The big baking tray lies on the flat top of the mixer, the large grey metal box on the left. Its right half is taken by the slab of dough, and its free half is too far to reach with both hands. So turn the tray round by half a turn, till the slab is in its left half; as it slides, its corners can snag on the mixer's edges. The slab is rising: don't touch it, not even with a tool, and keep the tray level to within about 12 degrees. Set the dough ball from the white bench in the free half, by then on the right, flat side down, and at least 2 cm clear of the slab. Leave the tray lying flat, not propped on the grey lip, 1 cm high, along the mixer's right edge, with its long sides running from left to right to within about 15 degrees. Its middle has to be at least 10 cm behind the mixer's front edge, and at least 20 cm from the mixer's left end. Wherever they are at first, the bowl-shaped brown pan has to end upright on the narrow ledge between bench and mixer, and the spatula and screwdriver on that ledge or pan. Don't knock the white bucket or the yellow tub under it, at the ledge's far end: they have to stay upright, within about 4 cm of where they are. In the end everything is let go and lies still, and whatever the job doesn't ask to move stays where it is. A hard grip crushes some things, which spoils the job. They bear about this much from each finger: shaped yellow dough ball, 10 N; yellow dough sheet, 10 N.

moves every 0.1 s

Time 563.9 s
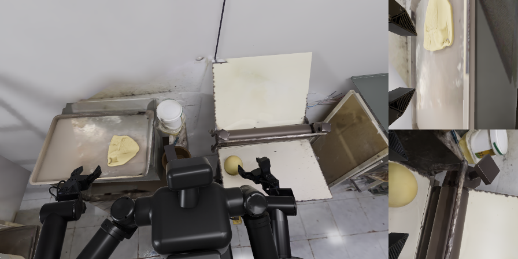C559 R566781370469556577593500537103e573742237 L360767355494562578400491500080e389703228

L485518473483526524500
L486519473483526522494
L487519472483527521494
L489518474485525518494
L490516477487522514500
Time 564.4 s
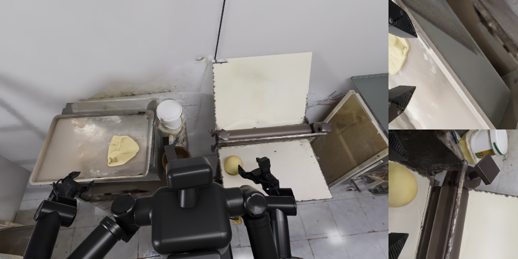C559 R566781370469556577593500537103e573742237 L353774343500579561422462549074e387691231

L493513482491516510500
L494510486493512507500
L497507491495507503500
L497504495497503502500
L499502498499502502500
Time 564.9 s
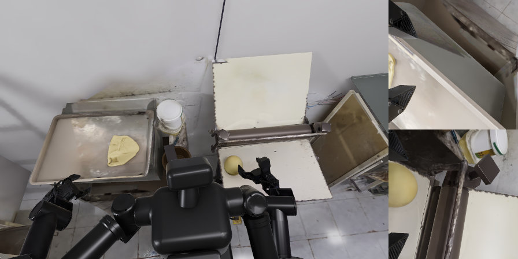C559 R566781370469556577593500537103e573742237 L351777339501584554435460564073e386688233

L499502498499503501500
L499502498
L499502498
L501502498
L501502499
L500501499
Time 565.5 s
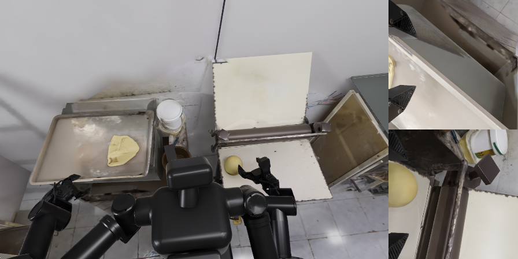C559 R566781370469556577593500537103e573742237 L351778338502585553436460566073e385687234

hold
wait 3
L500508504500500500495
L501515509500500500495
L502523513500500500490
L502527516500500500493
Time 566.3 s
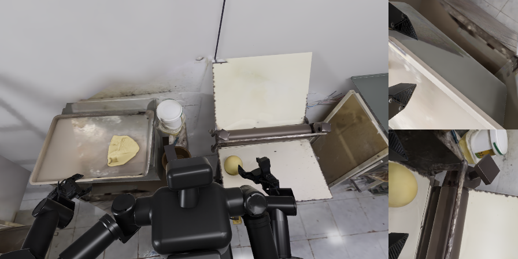C559 R566781370469556577593500537103e573742237 L351784342501585553436459565066e382689237

L502527516499500500490
L502525516500500500493
L502516512500500500495
L501509506
L500502505
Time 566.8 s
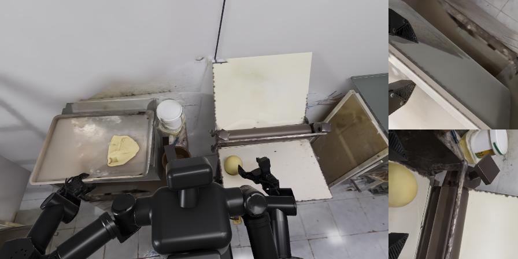C559 R566781370469556577593500537103e573742237 L352793347501585552436460566058e376693244

L499501503
L500500503501500500460
L499500502501500500460
L500499502501500500460
L501501499500500499469
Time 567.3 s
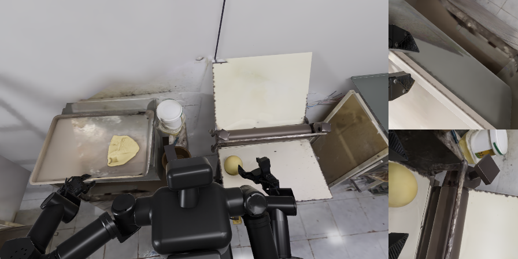C559 R566781370469556577593500537103e573742237 L351793348501585553437459566030e375693244

L501501499500500499470
L501501499500499499470
L501501499499499499470
hold
hold
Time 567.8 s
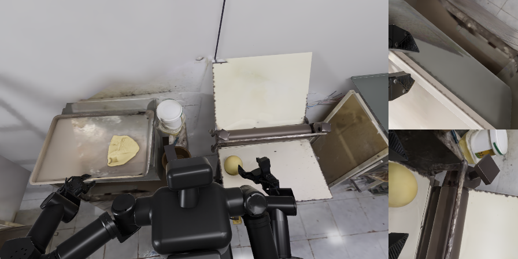C559 R566781370469556577593500537103e573742237 L351793348501585553437459566030e375693244

hold
hold
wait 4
L501496499
L501491499500499500490
L500489499501494500490
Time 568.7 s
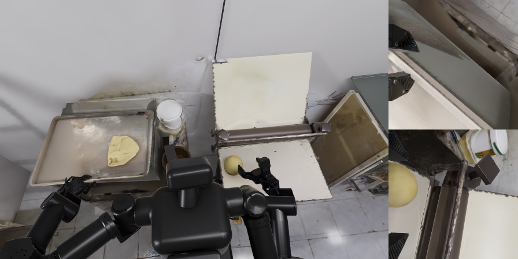C559 R566781370469556577593500537103e573742237 L352792346501586552434462565031e376693243

L497487501502489501490
L497489501502486502490
L497490502502486503490
L501490503503487503490
L502489504503486503490
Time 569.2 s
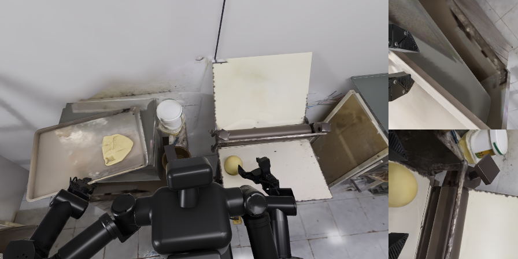C559 R566781370469556577593500537103e573742237 L355792343489587549419464547032e377694242

L504490504503486503490
L504490506503486504490
L508489510503487504490
L509488512503487503490
L511488515504487503490
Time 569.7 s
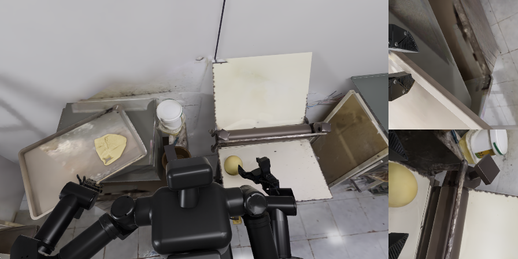C559 R566781370469556577593500537103e573742237 L361792341476587542410463524031e374702245

L511489517504486504490
L511489522504486504490
L509489526504486503490
L507491529504485503490
L506493530503485503490
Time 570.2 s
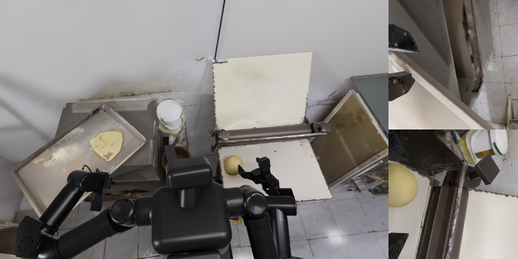C559 R566781370469556577593500537103e573742237 L371791348465587535407462500031e366709261

L505494531503485503490
L505495531502485503490
L504496531502484503490
L503496532502485503490
L502495533502485503490
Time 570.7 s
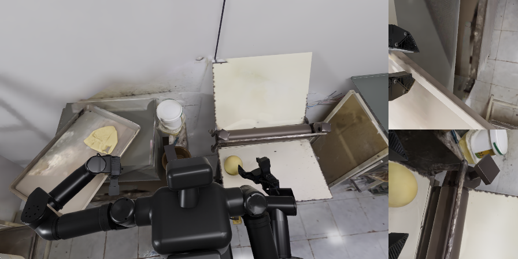C559 R566781370469556577593500537103e573742237 L377791360457587524411462476031e361708283

L501495534502485503490
L499495534502484504490
L498495534502484504490
L497494535502484503490
L496494535502484503490
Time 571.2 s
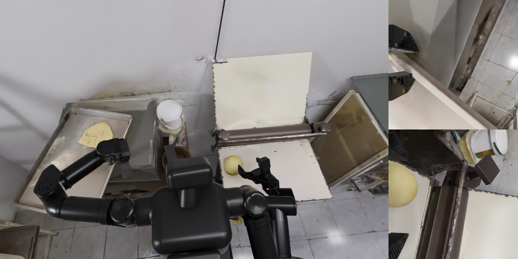C559 R566781370469556577593500537103e573742237 L379791374451587511421461453030e363708304

L493494535502484503490
L492494535502484503490
L491496533502485503490
L492498531502486503490
L493498523502490503490
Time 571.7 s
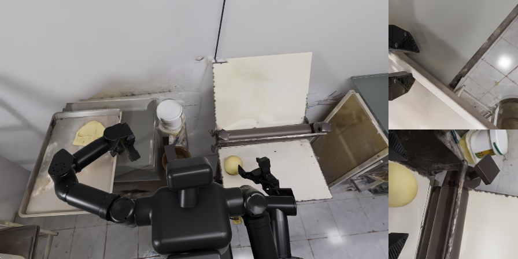C559 R566781370469556577593500537103e573742237 L378792387449586498434459436030e369708320

L494498516503494502490
L494499510502496501490e504493508
L495499509502496501490e504491508
L495498507502497502490
L495499505502499502490
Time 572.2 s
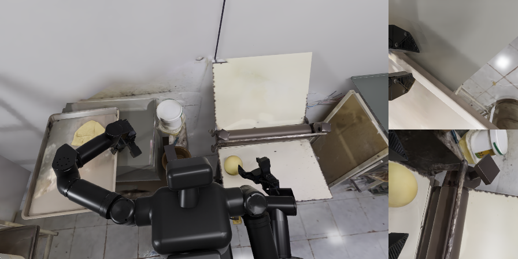C559 R566781370469556577593500537103e573742237 L377792390448586496438459433030e371706324

L495499504
L495499504
L495499504
L495499504
L495499504
L495499504
L496499504502499501514
L496499504502499501514
L502488504502499501528
L509478503501499501522
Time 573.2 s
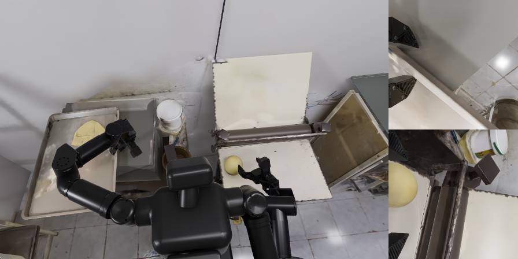C559 R566781370469556577593500537103e573742237 L378790389449586495438459433049e370705323

L518460501502502502525
L523448500503505502515e499474497
L509460481503517501512e486479468
L489474464504527502507
L480489456503526501500
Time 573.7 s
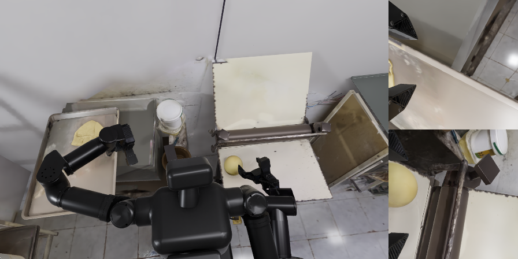C559 R566781370469556577593500537103e573742237 L383776378449585511422459453071e365700310

L480493460503523500500
L483494470503517501500
L486494478503511501500
L485494475503515501500
L480495467503519501500
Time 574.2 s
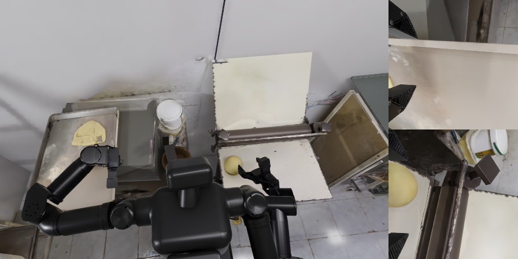C559 R566781370469556577593500537103e573742237 L377776361457586528410460484072e362710283

L477495464503518501500
L477495467504516502500
L478495473504512502500
L479494476504510501500
L479494479504509502500
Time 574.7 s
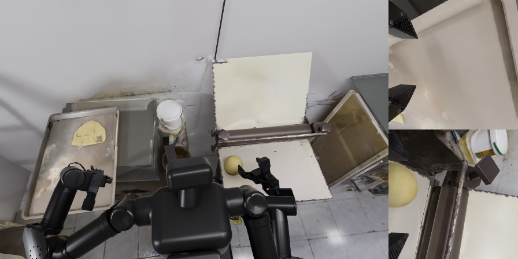C559 R566781370469556577593500537103e573742237 L370776345469586540408462511072e369722258

L478493481504507502500
L478495475502509503500e532478438
L475495469501511504500e545458425
L473494463500514504500e560436417
L471493454498517505500e570420420
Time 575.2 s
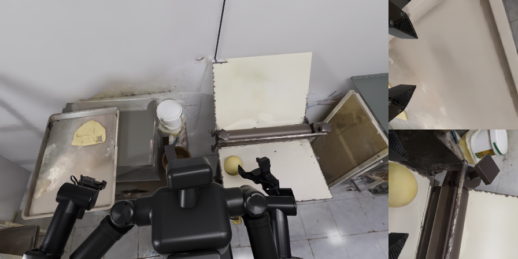C559 R566781370469556577593500537103e573742237 L364776341475583550409463515072e381715238

L468495442495521506500e578412431
L466499433493522507500e576419449
L467504432492518506500e560440469
L469506440493512504500e541463483
L469505452496507503500
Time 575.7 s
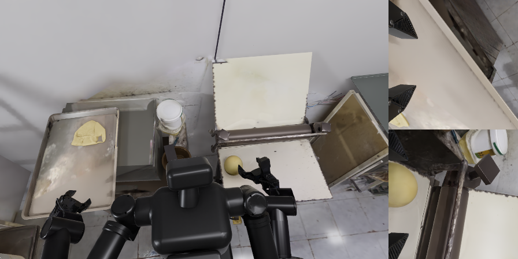C559 R566781370469556577593500537103e573742237 L352776319486584553418460542072e405691219

L472502466499508503500
L467502461500510502500
L464502457500512502500
L463502458500510503500e492503503
L468502464500510503500e486503506
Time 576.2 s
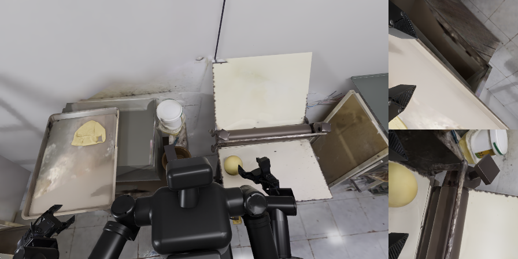C559 R566781370469556577593500537103e573742237 L339778301495583555428459556072e407692218

L478502475499507502500
L485501485499503502500
L494499497500503502500
L497499500
L498499501
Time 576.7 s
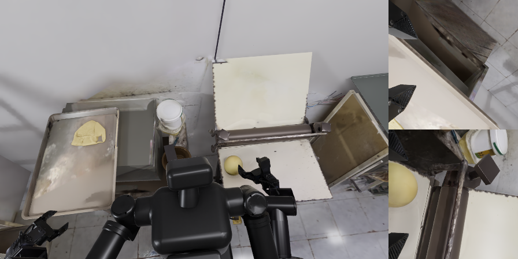C559 R566781370469556577593500537103e573742237 L334778295497584555431459559072e404693220

L498499501
L498499501
L498499500
L498499501
L498499501
hold
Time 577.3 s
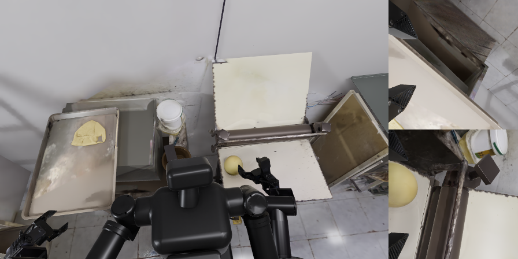C559 R566781370469556577593500537103e573742237 L334778295497584555432458560072e403694220

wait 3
L500507505
L500514509
L502522514499500499491
L503525518499500499491e482499510
L504525519499501498488e480497512
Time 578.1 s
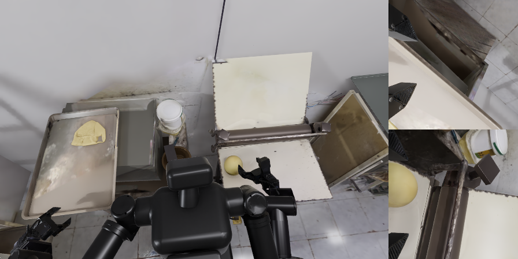C559 R566781370469556577593500537103e573742237 L333786302496584555432458560064e399695222

L505526514497501498492
L503518508498500499494
L504510505
L502505502e493491506
L502503502e492489507
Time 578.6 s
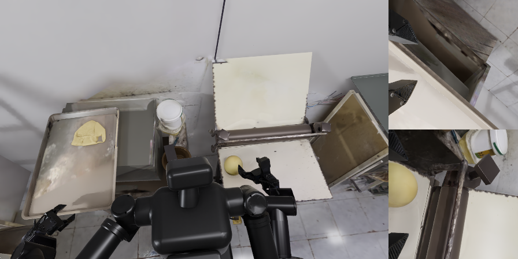C559 R566781370469556577593500537103e573742237 L333792306497584554432459560057e394695225

L502504497498501499460
L502503496499500499460
L502502497499500499460
L501500499500500500469
L500500499500500500469
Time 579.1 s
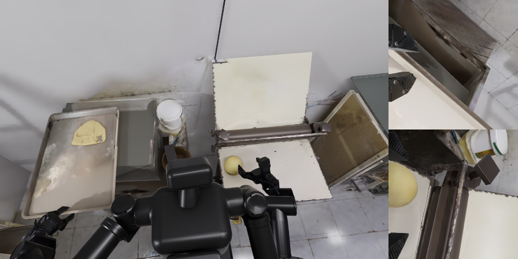C559 R566781370469556577593500537103e573742237 L334793305498585553432460561032e393693226

L500500499500500500469
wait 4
L501495499500499500490
L503491500
L514490502500494500490
L524491504500490500490e518476494
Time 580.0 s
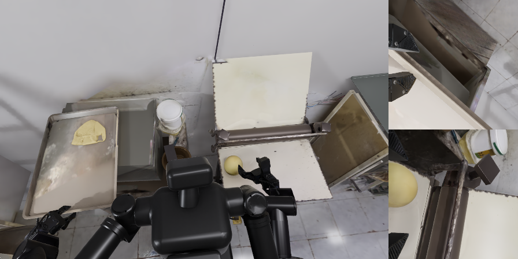C559 R566781370469556577593500537103e573742237 L338790307496585553429460558032e396690225

L532493507500487500490e521473494
L535497505499486500490
L536498508499485500490
L537499510499485500490
L536499514499485501490
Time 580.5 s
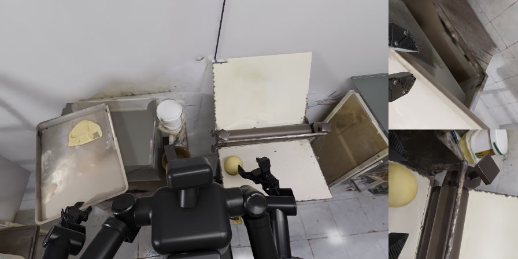C559 R566781370469556577593500537103e573742237 L356789312483585550417460538033e403683223

L536499517499485501490
L535498521500486501490
L534497526501487501490e474527507
L533496533502488501490e456545517
L531495538501489501490
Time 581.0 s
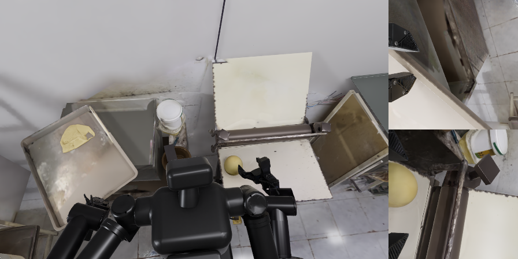C559 R566781370469556577593500537103e573742237 L374790319470587540409462514033e392694228

L528493546503489501490
L526492553504488502490e431528576
L530493557502486502490e432515595
L533496556500485502490e441512608
L537499555499485501490e455513616
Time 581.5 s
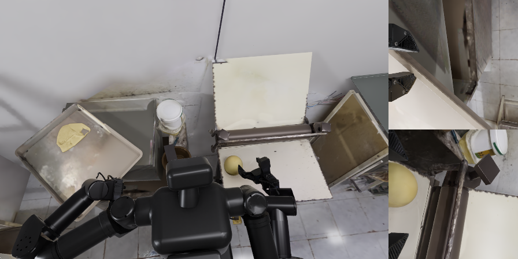C559 R566781370469556577593500537103e573742237 L387788341459585534409460490032e367706261

L539502552498486501490e474512613
L540503551499488500490
L539502551500489499490
L537501552501489499490
L536500554501488500490
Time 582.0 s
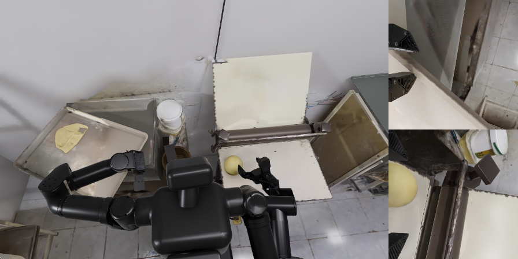C559 R566781370469556577593500537103e573742237 L403789364452585521415459468032e365711308

L533499556501487500490e530492577
L531498557501487500490e535485570
L525493559503487501490
L522492561503487501490
L520495553503488500490e539484544
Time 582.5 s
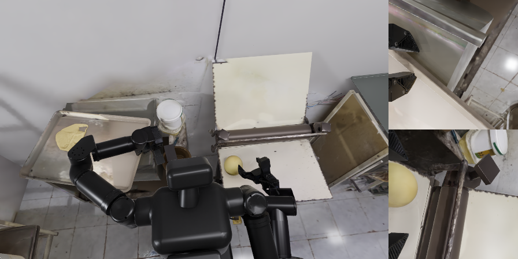C559 R566781370469556577593500537103e573742237 L416790389448585507425459449032e381709338

L517497547503489500490e538481537
L510497538503491501490
L506497533503493501490
L505499521502496500490
L505499513e514485510
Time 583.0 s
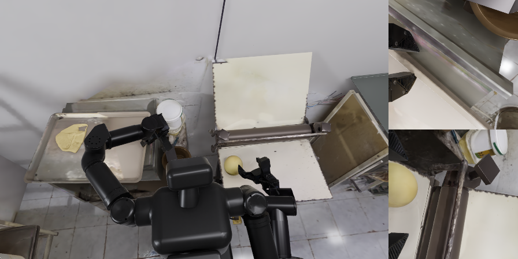C559 R566781370469556577593500537103e573742237 L420791402447585501432459440033e393705349

L505498509e512481508
L503496510502499500490
L502497508
L502497506
L502497505
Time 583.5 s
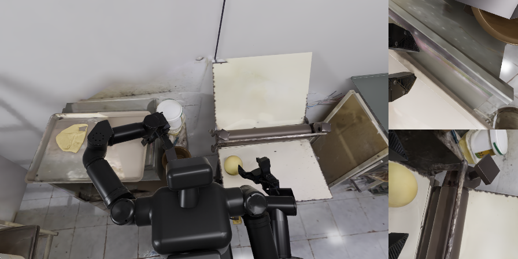C559 R566781370469556577593500537103e573742237 L420792403447585500433459439033e396701350

L502497505
L502497505
L501497505
L501497504
L501497503
L501498502
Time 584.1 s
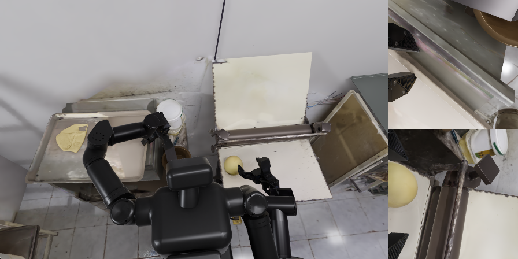C559 R566781370469556577593500537103e573742237 L421791404448585501433460438033e396701350

L501499502
L500499501
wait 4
L500500500500500501514
L500500500500500501511
L500500499500500500510
L498502496
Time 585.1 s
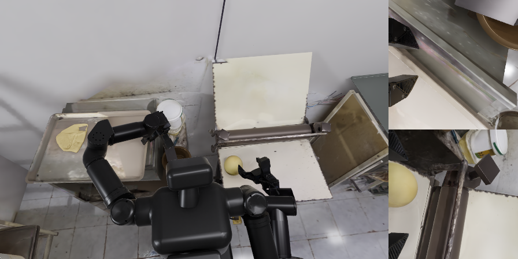C559 R566781370469556577593500537103e573742237 L421790405448585503432461438042e396701351

L498503496
L499502497
L500502498
L506492498499500500515
L512481498499500500515
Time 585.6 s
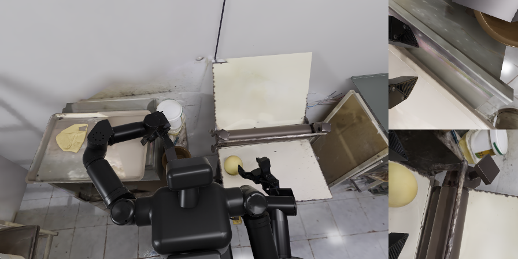C559 R566781370469556577593500537103e573742237 L422789404447585501433459438050e397699351

Re514487498 L525465500501500499521
Re519482497 L534455500502499498514e519463506
R501504498498497498500 L550467488501493491513e518464504
R501503501498495497500 L557479478502488486507
R503503504497490494491e543484515 L556495471501486483500
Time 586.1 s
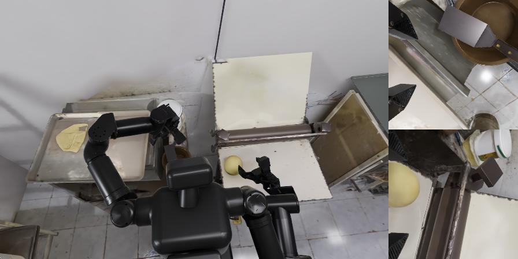C559 R566782370467558574591498542103e581738239 L443776396461592495437469429070e402690352

R503504505495486492491e554479523 L552503470501487483500
R504506505494483490485 L543508472499488485500e501500501
R503507505494482490489 L539507474499489486500e502500501
R504507506494481489489 L546508476501486485500
R503508507493480489493 L558513472500484481500
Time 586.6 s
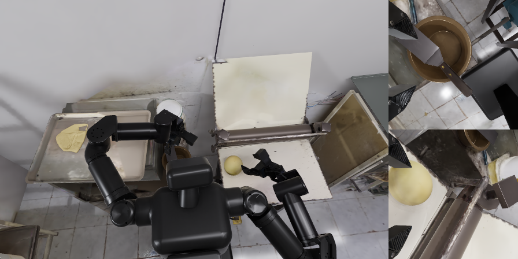C559 R568785372458572555573490568086e603730253 L467779383491599490451487414071e402694353

R503510508492477487491 L563523470498483478500
R503512508491475486493 L565529473498482477500
R502513508491474486490 L565536478497482477500
R501515508491474487493 L564540480497482477500
R500515508492475488493 L556540484496484479500
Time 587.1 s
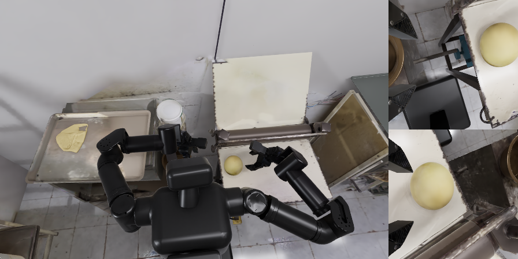C559 R572791375461589525535490593074e620718279 L498793376532595495479502402071e405723352

R499515507492477489500 L549539486496486482500
R498515506493479490500 L549541491496485482500
R497516506493479490500 L552544491496484481500e513561469
R495514504494483493500 L544540491496486484500e511549470
R494511503495486495500 L534533491496489487500
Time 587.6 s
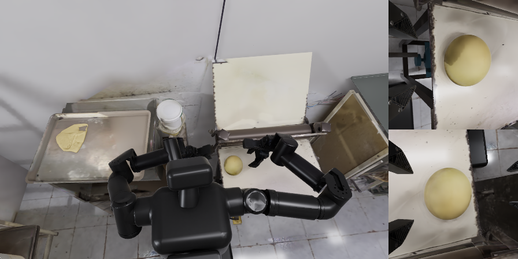C559 R575797378474597503502497600071e624711300 L522810375559580505504503400071e410750341

R493508501497491498500 L521520494498493492500
R492506501498495500500 L510514495498496496500
R491505499499497501500 L505505499
R491503500 L501503501
R490503499
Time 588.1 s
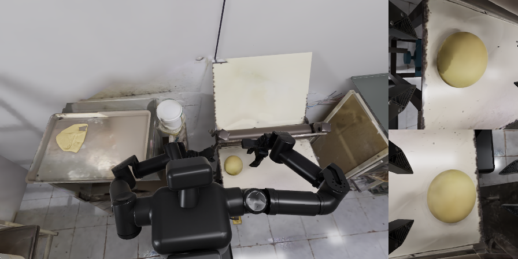C559 R575798378477597500497499600071e624709304 L526815373564577506509500400071e411756336

R490503499
R490503499
R493502499
R496501500
R498500500
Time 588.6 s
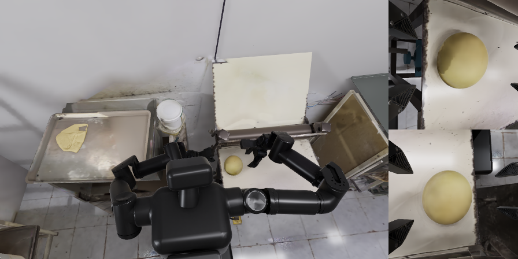C559 R573799378476597499496500600071e624709305 L526815373564577506509500400071e412756336

hold
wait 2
R500508501
R501517502
R502530501
R502537501
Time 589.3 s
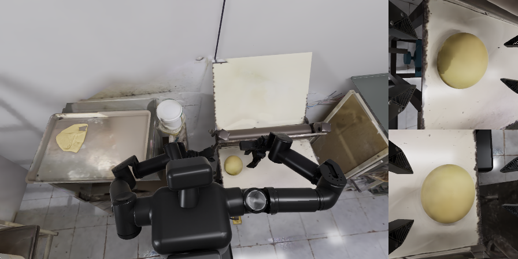C559 R573807380475597501496498600071e623709309 L526815373564577506509500400071e412756336

R502540499 L501507500
R503540498 L502514499
R500534496 L502520497
R497528495 L503522496
R490516495 L504519497
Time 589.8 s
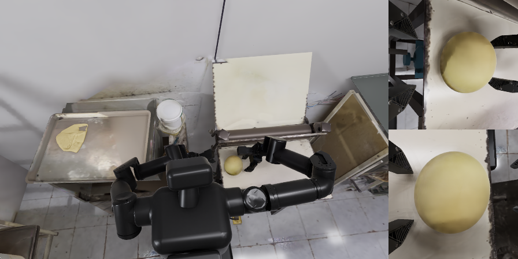C559 R572822380475597500496499600071e621708319 L527822374564577507510501400071e413758335

R487507494 L504517497
R481501495499501501500 L504512498
R476500494499502502500 L503509497
R474500494499502502500 L502505497
R471499493499501503500 L500502498
